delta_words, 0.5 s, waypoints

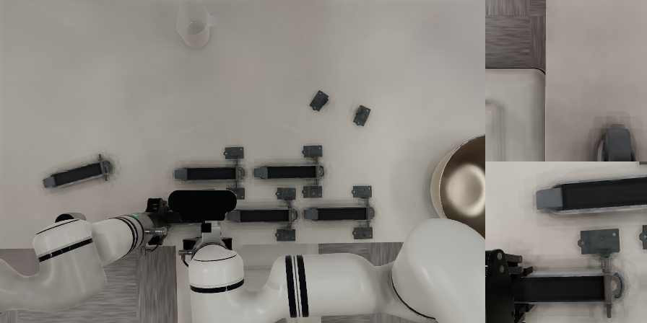R -69 673 -139, -14 99 -5, 99 14 0, 12. L -159 700 -96, 11 99 0, -2 0 100, 30. Camera 720, 0 100 3, 100 0 0

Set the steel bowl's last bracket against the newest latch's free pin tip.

R left 1 down 18 away 8 tipaway 0 close 6 L right 0 ccw 1 close 30
